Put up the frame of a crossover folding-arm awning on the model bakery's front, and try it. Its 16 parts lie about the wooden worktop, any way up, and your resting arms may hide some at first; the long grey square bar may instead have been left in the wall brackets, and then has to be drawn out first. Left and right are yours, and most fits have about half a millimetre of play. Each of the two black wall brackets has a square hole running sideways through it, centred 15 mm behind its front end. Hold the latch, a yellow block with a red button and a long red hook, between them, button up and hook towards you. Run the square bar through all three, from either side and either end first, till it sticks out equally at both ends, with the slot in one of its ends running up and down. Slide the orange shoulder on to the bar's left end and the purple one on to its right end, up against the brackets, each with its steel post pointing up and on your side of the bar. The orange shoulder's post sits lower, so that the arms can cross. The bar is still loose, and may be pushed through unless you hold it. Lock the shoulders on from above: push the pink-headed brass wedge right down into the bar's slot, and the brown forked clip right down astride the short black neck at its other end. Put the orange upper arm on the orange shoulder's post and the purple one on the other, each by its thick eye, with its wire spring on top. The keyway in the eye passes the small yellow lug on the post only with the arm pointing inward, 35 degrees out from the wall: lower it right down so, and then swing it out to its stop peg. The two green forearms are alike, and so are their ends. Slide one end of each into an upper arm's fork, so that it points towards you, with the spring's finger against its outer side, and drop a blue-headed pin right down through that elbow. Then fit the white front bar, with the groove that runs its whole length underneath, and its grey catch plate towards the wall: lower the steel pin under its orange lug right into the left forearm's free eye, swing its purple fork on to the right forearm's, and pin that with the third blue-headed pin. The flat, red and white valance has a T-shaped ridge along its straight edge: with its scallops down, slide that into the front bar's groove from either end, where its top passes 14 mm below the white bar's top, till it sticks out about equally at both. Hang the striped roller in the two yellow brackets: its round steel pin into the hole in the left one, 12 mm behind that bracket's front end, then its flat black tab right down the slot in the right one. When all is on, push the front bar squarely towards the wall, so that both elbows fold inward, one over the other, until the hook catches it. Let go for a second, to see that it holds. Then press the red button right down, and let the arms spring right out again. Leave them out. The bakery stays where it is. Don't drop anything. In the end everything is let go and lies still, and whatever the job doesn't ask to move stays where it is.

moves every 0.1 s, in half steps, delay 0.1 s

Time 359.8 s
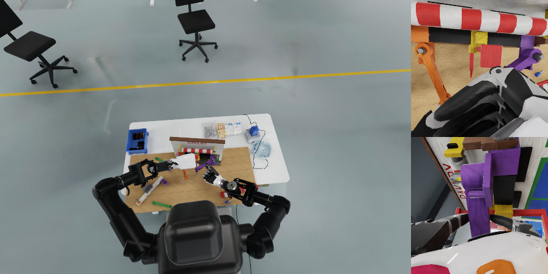C561 R500772352447477581485597518024e590736286 L480757347522593529597479491023e398692294

hold
hold
hold
hold
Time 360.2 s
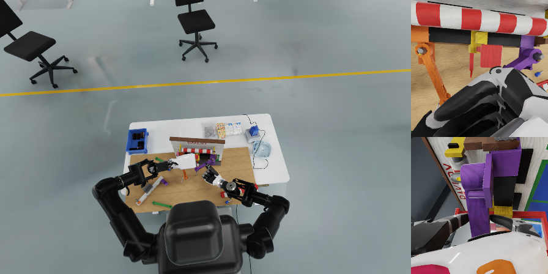C561 R499772352447476582487597520024e590736286 L480757347522593529597479491023e398692294

R502500496500490500490
R505500492498480500490
R509500491498476498490
R509500491500474496490
R511500493500472496490
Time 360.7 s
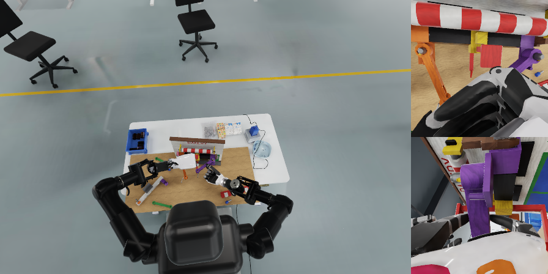C561 R500772351438477575485597517024e592732286 L480757347522593529597479491023e398692294

R511500493500472496490
R511500493500474496490
R510500495500476496490
R506500499500486498490
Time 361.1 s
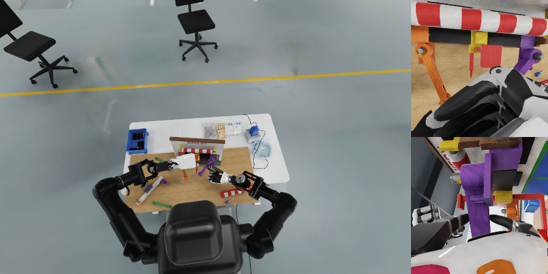C561 R502772349422479559484598513024e594726287 L480757347522593529597479491023e398692294

hold
hold
hold
R504502498502490498490
R506502495500478496490
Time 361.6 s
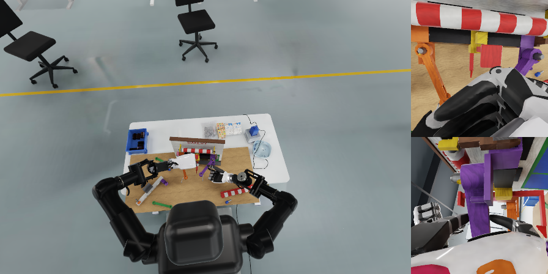C561 R503772348419479555483598513024e594725288 L480757347522593529597479491023e398692294

R510502495500472496490
R512502495500472496490
R510502497500476496490
R508502499500480496490
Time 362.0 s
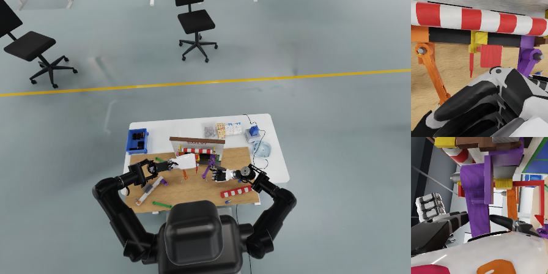C561 R505773347410481539483598510024e593722290 L480757347522593529597479491023e398692294

R504502500500488498490e486480519
R504502500500494498490e490476517
R504502500502494496490
hold
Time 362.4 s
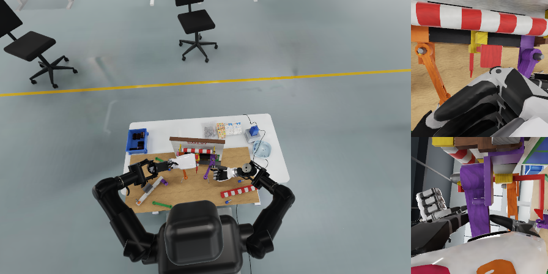C561 R506773346407482531483598508024e590719294 L480757347522593529597479491023e398692294

R504502500500496498490
R504502500500494498490e489478515
hold
hold
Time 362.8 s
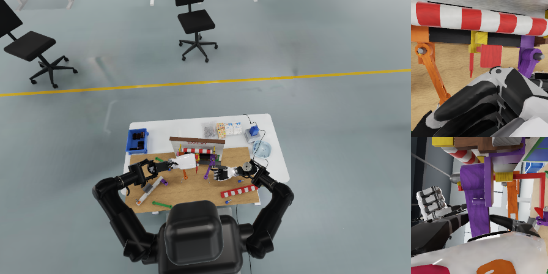C561 R506772346406482528483598508024e589717295 L480757347522593529597479491023e398692294

hold
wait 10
R502502500 L489504489496490500500
R500500500 L480508476492482499500
R500500500500500500514 L462530456484472497500
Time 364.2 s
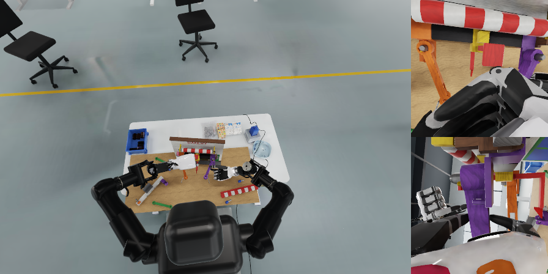C561 R506772346406482528484598508024e589716296 L480757345521593529598479496023e396692292

R500500500500500500508 L449550445480462494500
R500500500500500500512e491482509 L436568432474454494500
R500500500500500500509e491478511 L432576426472452494500
R498498500502498498510 L432582424472452494505
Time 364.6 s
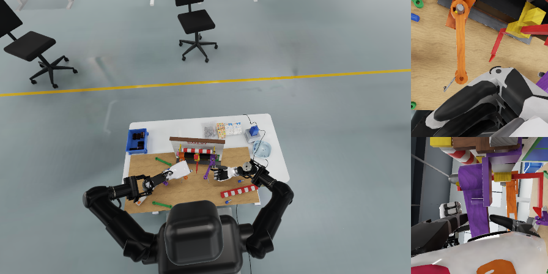C561 R506773346406483528484598507027e588715296 L469767335518596522593476527023e389695285

R496494502502500500508 L435582422472452494505
R504496496500500502505 L437582422472452494500e468556449
R515500493 L437582422472452494500e473560445
R531504491e506482499 L431594414468450495500
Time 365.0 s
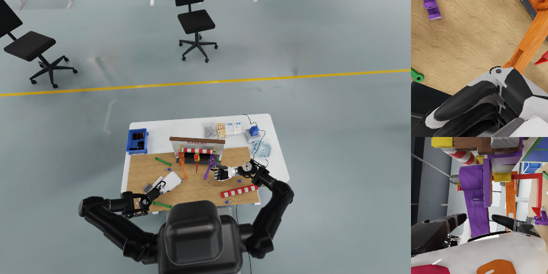C561 R507773346406483528484598508033e588714297 L458780323518598513579478557024e383702278

R543508488e510480495 L437590416470452493500
R529502494 L444584423474456494500e481566414
R510498501 L441586423474456496500
L442592411470462497500
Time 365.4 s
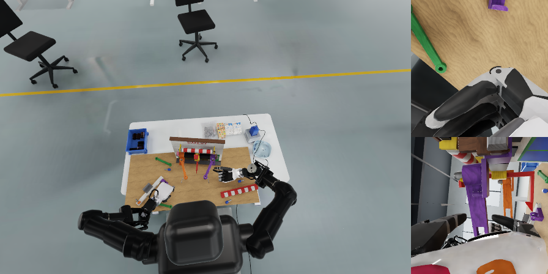C561 R513775344406483528485599507033e590712296 L445797310521598504551486585024e379715264

L455582420474470496500
Re489482511 L474558452484480497500
Re487480513 L485546471490486499500
R496496502 L495524486496494498500e504520474
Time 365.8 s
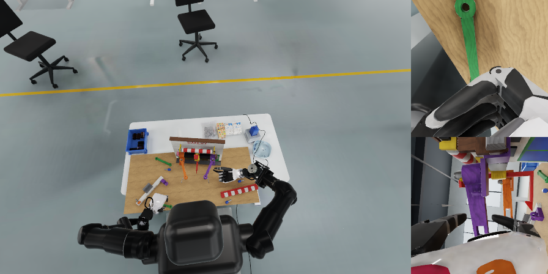C561 R514775344406483528484599507033e589711296 L436810299523597495533497594024e379722253

L501512488e502510482
L501508486
L501504492
L500504496
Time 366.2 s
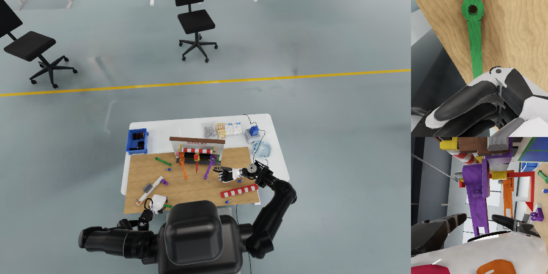C561 R513774344406483528484599507033e589710297 L436812298524597494532498595024e379724250

L500504496
L500502496
hold
hold
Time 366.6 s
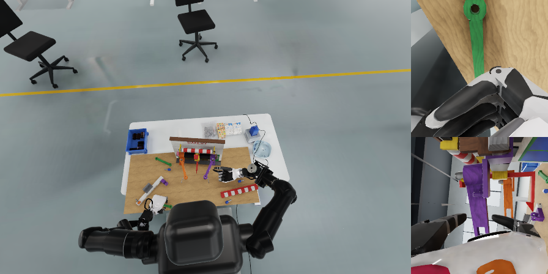C561 R513774344406483528484598508033e588709297 L436812297524597494532498595024e379725250

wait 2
L502512500
L502524500498498502500
L502522500
L504520500e510524475
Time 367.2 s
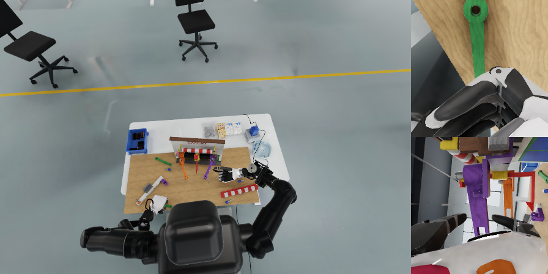C561 R513774344406483528484598508033e588709297 L436815297523597493531499595024e380727250

L502524500e511526469
L502530482
L501522494
L502516502
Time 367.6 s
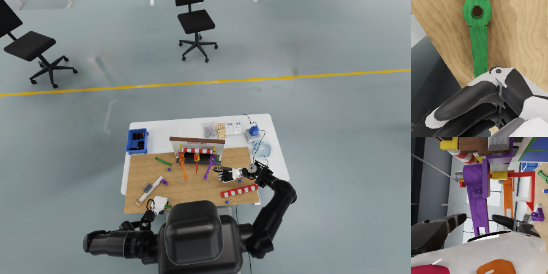C561 R513774344406483528484598508033e588709297 L436820297523597492531500595024e382731246

L502510502502500498495e508514479
L502504502502500498495e506512474
L499510488496498500491
L501506494498500500493
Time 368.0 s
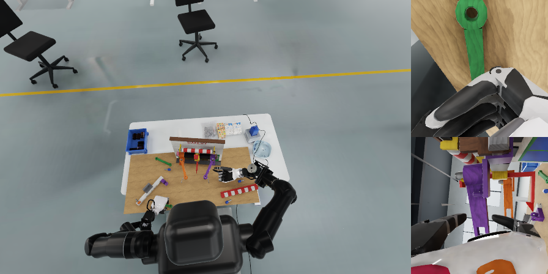C561 R513774344406483528484598508033e588709297 L436821297524597494531499595022e383733244

L500502502500500500483
L500500502500500500485e503504490
L500500502500500500490e503504490
L501502494498500500490
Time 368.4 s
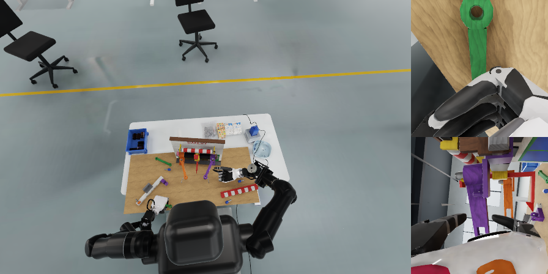C561 R513774344406483528484598508033e588709297 L436822297523597493531499595014e384733243

L500500500500500500490
L500494502
L500490502
L498480502
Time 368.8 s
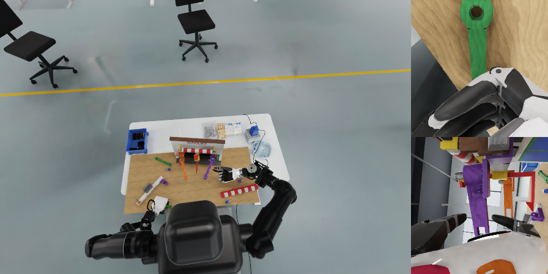C561 R513774344406483528484598508033e588709297 L436821297524597493531499595014e383733242

L496472502
L496468502e494486477
L498468502e496488474
L501480488
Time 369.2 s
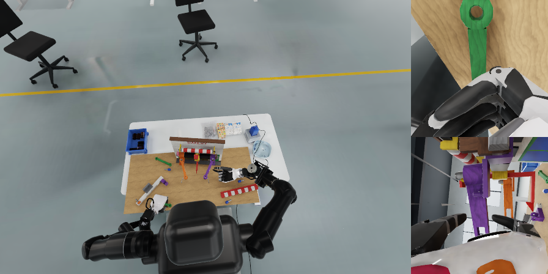C561 R513774344406483528484598508033e588709297 L436816298524597494531499595014e382731241

L499490494
L496496500
hold
hold
